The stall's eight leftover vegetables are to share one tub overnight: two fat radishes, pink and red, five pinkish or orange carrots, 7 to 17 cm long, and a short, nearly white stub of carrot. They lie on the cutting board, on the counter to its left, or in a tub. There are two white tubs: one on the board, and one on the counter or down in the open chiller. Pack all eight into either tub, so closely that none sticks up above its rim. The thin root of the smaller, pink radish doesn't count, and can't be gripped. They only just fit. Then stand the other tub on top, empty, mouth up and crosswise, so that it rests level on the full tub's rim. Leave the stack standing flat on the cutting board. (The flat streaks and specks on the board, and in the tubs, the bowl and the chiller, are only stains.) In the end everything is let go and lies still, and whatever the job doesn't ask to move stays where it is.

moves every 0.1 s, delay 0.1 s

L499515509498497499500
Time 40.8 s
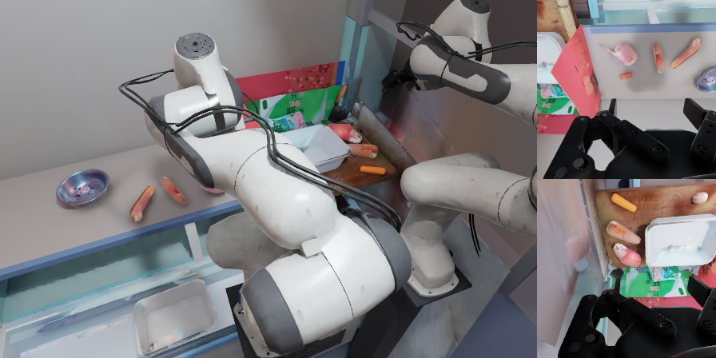C544 R602639491482588543406498466088e637595345 L455639439483587546407501464087e521596304

L498529517495494498500
L496548529492489497500
L494560537489486496500
L492568543487484494500
L491572546487484493500
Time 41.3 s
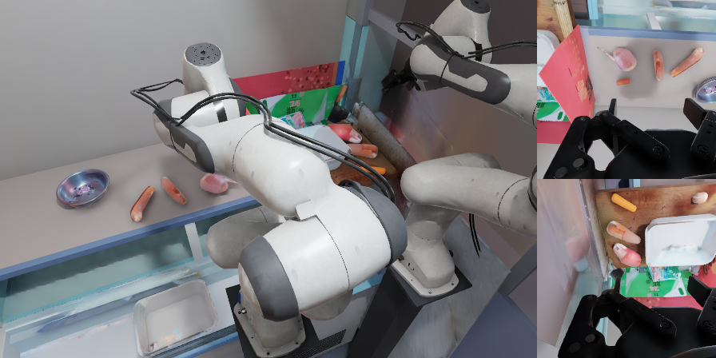C544 R602639491482588543406498466088e637595345 L455651444482590539410501456087e519588313

L491573549487483492500
L490571551487483491500
L491570553488483491500
L491571555488483490500
L491572555489483490500
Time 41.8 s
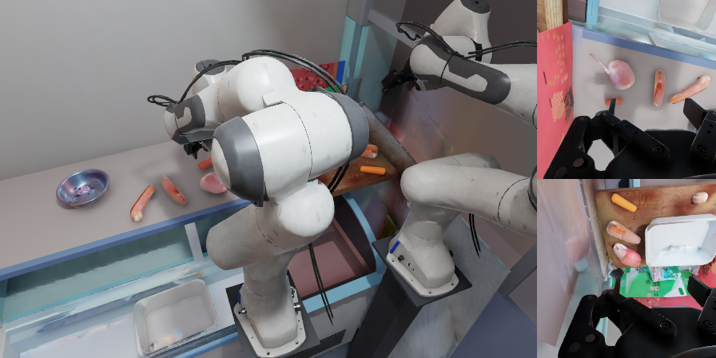C544 R602639491482588543406498466088e637595345 L453677458483596522421500439087e509571344

L491573556489483490500
L491572555490483490500
L491571555491483490500
L491565551492485491500
L491559547493486492500
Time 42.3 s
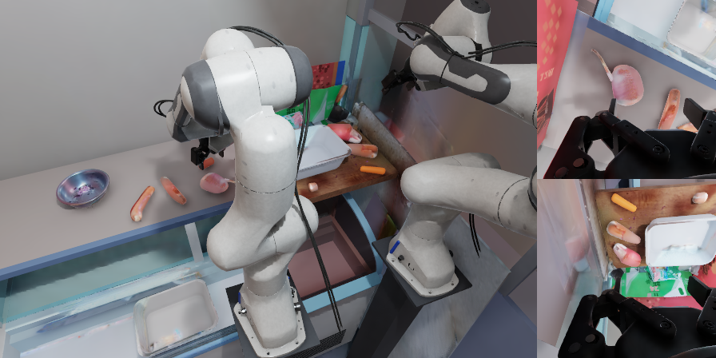C544 R602639491482588543406498466088e637595345 L451702473492599507434500425087e493570379

L493548540495489493500
L495538534496490494500
L498523525498493496500
L499510517499495497500
L501502511499497498500
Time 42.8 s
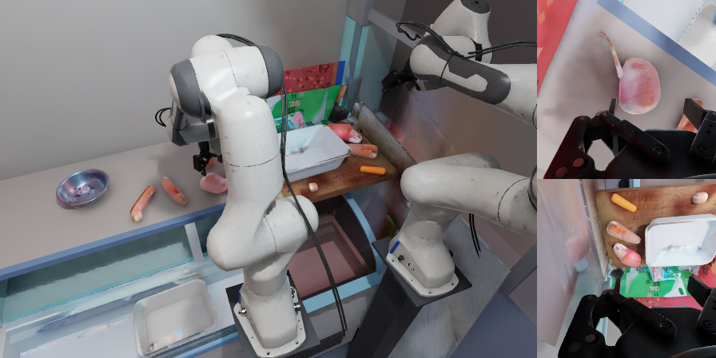C544 R602639491482588543406498466088e637595345 L449719483498600501442500418087e483579398

L502497507500497498500
L503496505
L503497504
L503498503
L502499501
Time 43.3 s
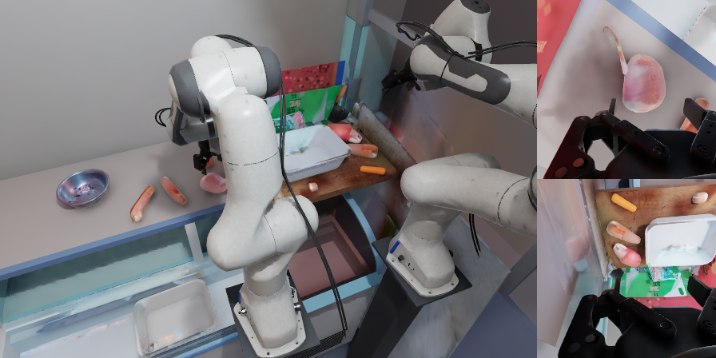C544 R602639491482588543406498466088e637595345 L448719485499600501444501417087e482580400

hold
hold
hold
hold
hold
